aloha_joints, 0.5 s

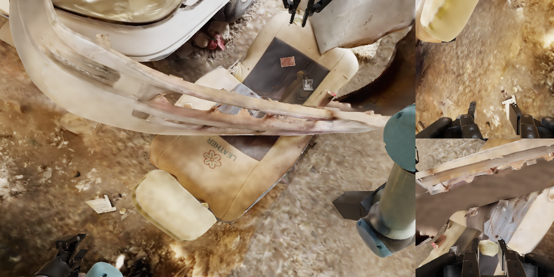R joints 79 -55 38 -54 -82 33, 648 -284 730, -28 22 -93, 70 71 -5, 27. L joints 112 -81 112 -131 -114 -35, 493 554 546, 29 -31 -90, -76 50 -42, 46. Camera 407 172 1433, 15 -10 -98, -57 -82 0
[1.946, -1.418, 1.951, -2.285, -1.987, -0.618, 0.53, 1.376, -0.962, 0.666, -0.950, -1.425, 0.581, 0.31]

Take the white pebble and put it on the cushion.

[1.901, -1.140, 1.937, -2.480, -1.862, -0.679, 0.53, 1.315, -1.047, 1.098, -1.503, -1.582, 0.547, 0.00]
